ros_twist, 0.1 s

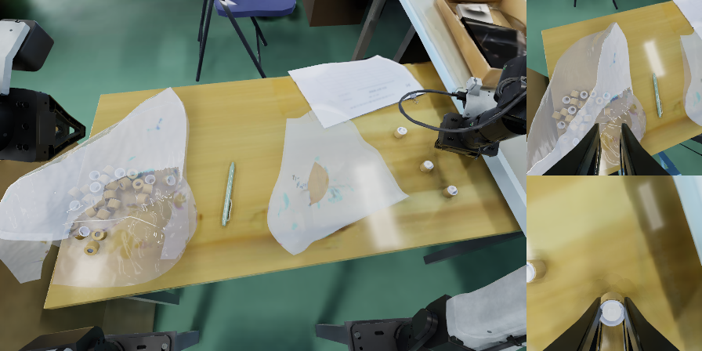R 371 -415 37, 34 -7 -94, -29 -96 -3, 20. L 271 234 259, 52 -20 -83, -21 -97 10, 20. Camera 52 12 551, 45 -5 -89, -5 -100 3

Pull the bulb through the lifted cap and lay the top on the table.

right_twist: {linear: {x: -0.017, y: 0.064, z: 0.083}, angular: {x: 0.21, y: -0.25, z: 0.65}}
right_gripper: {position: 0.000}
left_twist: {linear: {x: 0.003, y: -0.104, z: -0.050}, angular: {x: -0.18, y: -0.21, z: -0.42}}
left_gripper: {position: 0.019}
